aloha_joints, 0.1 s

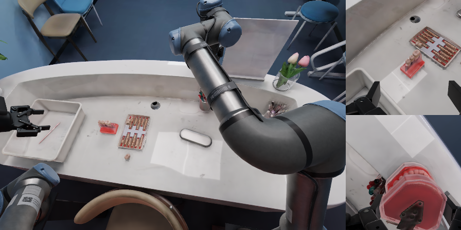R joints -62 -125 -55 -93 86 -19, 711 -272 243, -1 -9 -100, 72 -69 6, 75. L joints -41 -40 -135 -99 45 96, 340 382 274, 50 -50 -71, -71 -71 -1, 88. Camera 89 -236 869, 48 14 -86, 15 -99 -7
[-0.710, -0.696, -2.362, -1.725, 0.789, 1.668, 1.00, -1.083, -2.186, -0.953, -1.621, 1.500, -0.327, 0.86]

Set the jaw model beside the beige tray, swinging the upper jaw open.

[-0.710, -0.696, -2.362, -1.725, 0.789, 1.668, 1.00, -1.084, -2.185, -0.948, -1.626, 1.500, -0.328, 0.40]
